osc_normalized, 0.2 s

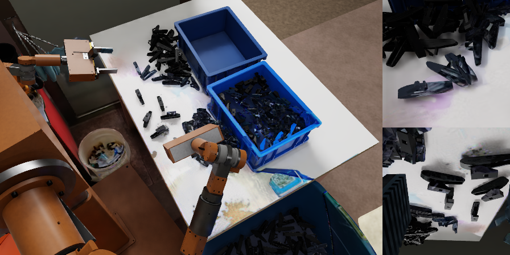R 395 -76 130, 17 60 -78, -97 22 -5, 46. L 387 364 131, 89 -32 -33, -38 -92 -12, 88. Camera 113 -465 988, 32 40 -86, 78 -63 0

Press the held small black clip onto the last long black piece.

done
